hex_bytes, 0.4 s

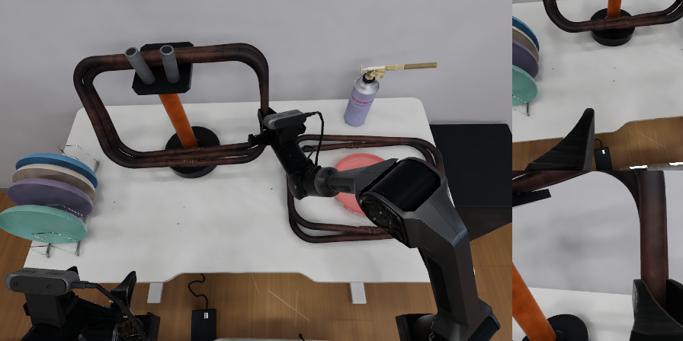R -7 614 483, -40 8 91, 90 22 37, 18. L -291 535 83, 7 66 75, 100 -1 -8, 100. Camera 844, -4 88 47, 100 5 0

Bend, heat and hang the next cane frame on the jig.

7F580E7FF7F58017F9FFF800800800800800800000
